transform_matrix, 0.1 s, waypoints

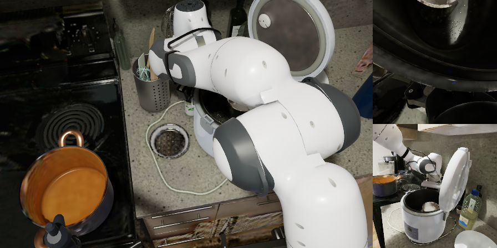R 655 107 98, -8 -2 -100, -75 66 5, 47. Camera 33 248 973, 51 -10 -86, -19 -98 0
matrix: -0.659 -0.749 -0.077 0.655 -0.750 0.661 -0.019 0.107 0.065 0.045 -0.997 0.098; gripper: 0.047

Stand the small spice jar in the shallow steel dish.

matrix: -0.657 -0.750 -0.073 0.656 -0.751 0.660 -0.013 0.107 0.058 0.046 -0.997 0.096; gripper: 0.001
